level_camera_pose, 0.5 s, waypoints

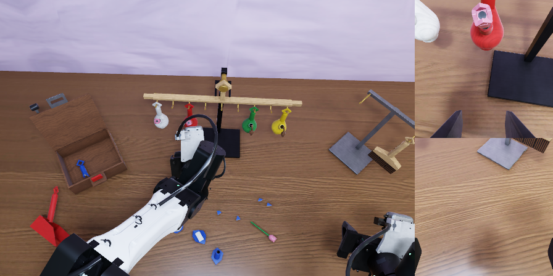R 360 665 131, 16 63 76, 98 0 -21, 96. L -26 715 339, -6 63 77, 100 -2 9, 36. Camera 849, 2 88 47, 100 -2 0
R590666283516563576598500479096 L493679335494563577600498509036

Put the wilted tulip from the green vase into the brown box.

L526671339502539592600499498037
